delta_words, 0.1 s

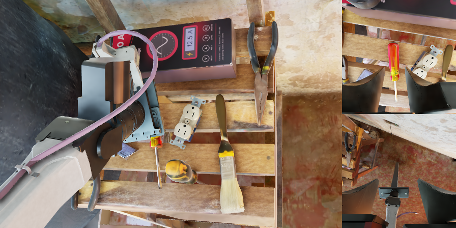R 278 370 351, -12 90 43, 97 1 26, 87. L -237 634 201, -3 86 51, 100 -2 8, 43. Camera 685, -28 91 30, 96 29 0

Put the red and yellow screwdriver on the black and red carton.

R right 0 L left 3 down 21 near 6 tipnear 2 ccw 1 tipleft 1 close 1
